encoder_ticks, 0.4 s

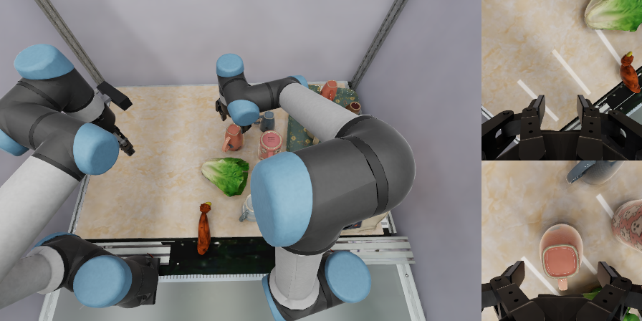R joints -164 -70 102 -122 -90 55, 522 -22 133, 1 0 -100, -63 -77 0, 85. L joints -204 -114 117 -92 -95 16, 336 279 312, -3 -8 -100, -64 -77 8, 39. Camera -7 -45 909, 44 0 -90, -2 -100 -1
177,1248,3210,657,1020,2673,85,-269,750,3374,996,966,2230,39

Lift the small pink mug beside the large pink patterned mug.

176,1280,3238,597,1020,2649,85,-261,779,3369,957,908,2204,34
